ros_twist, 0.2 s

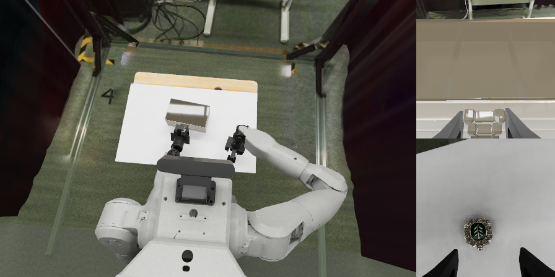R 373 -156 47, -20 7 -98, 28 96 1, 52. L 488 122 88, 92 -14 -35, -15 -99 0, 34. Camera 51 -36 1292, 30 2 -95, 7 -100 0

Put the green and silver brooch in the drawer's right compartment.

right_twist: {linear: {x: 0.008, y: 0.005, z: 0.005}, angular: {x: 0.00, y: 0.00, z: 0.00}}
right_gripper: {position: 0.052}
left_twist: {linear: {x: 0.000, y: 0.000, z: 0.000}, angular: {x: 0.00, y: 0.00, z: 0.00}}
left_gripper: {position: 0.025}
